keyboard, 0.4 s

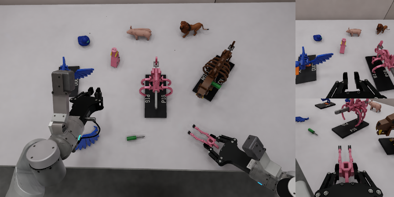R 183 796 210, -74 32 59, 62 -3 79, 28. L -155 672 323, 20 48 85, 98 -17 -13, 15. Camera 848, -1 91 41, 100 1 0

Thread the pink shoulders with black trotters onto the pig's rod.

R> a29 r21 w11 i8 q17 l16 x28 L> x1
